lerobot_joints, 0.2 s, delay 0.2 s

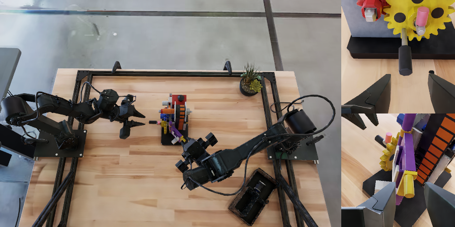R joints 25 109 76 -39 59 57, -27 -40 148, 71 49 -50, 65 -74 20, 23. L joints 30 80 16 31 26 16, 94 144 73, -1 -87 -50, -100 1 0, 29. Camera -300 14 1030, 41 1 -91, 1 -100 0
{"right_j1.pos": 24.6, "right_j2.pos": 109.2, "right_j3.pos": 76.1, "right_j4.pos": -39.2, "right_j5.pos": 59.2, "right_j6.pos": 56.7, "right_grip.pos": 29, "left_j1.pos": 30.2, "left_j2.pos": 80.1, "left_j3.pos": 15.5, "left_j4.pos": 31.2, "left_j5.pos": 26.0, "left_j6.pos": 16.1, "left_grip.pos": 36}

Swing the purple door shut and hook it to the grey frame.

{"right_j1.pos": 23.8, "right_j2.pos": 109.5, "right_j3.pos": 75.8, "right_j4.pos": -37.1, "right_j5.pos": 59.0, "right_j6.pos": 55.3, "right_grip.pos": 28, "left_j1.pos": 30.2, "left_j2.pos": 80.1, "left_j3.pos": 15.5, "left_j4.pos": 31.2, "left_j5.pos": 26.0, "left_j6.pos": 16.1, "left_grip.pos": 37}
